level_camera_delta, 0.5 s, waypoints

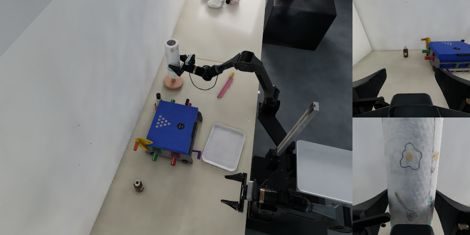R -15 1043 1069, -91 -5 41, 41 -1 91, 81. L 214 1037 303, -94 22 25, 26 1 97, 99. Camera 1234, 0 84 54, 100 0 0

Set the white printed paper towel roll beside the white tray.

R504282498501500504460
